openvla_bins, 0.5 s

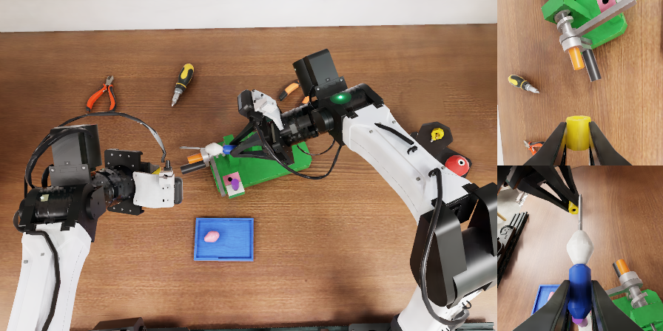R -19 -31 731, -89 32 33, -7 -81 58, 15. L -172 13 742, 35 -17 92, -2 98 19, 15. Camera 883, -1 -36 -93

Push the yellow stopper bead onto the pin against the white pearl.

128 128 128 128 128 128 0 143 111 114 149 122 138 0
